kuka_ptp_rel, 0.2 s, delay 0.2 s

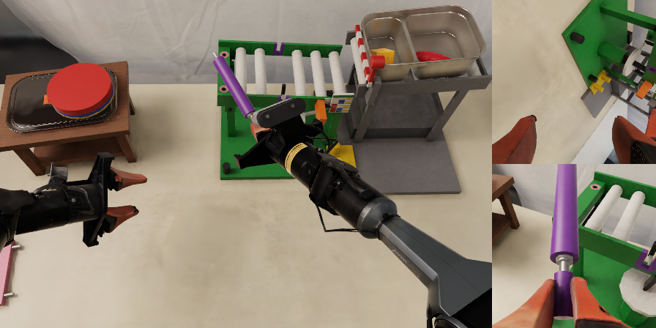R joints 31 99 -67 -52 -1 56, 440 -43 234, 78 43 -45, 46 -88 -3, 14. L joints 12 84 -48 -64 55 -7, 326 184 198, 44 -66 -61, 61 -28 74, 56. Camera -2 -8 849, 51 -1 -86, -2 -100 0

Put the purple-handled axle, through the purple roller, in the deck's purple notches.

R: PTP_REL {A1 -1.91, A2 5.30, A3 -7.02, A4 6.03, A5 4.58, A6 -0.97}
R: GRIP(0.0)
L: GRIP(56.0)
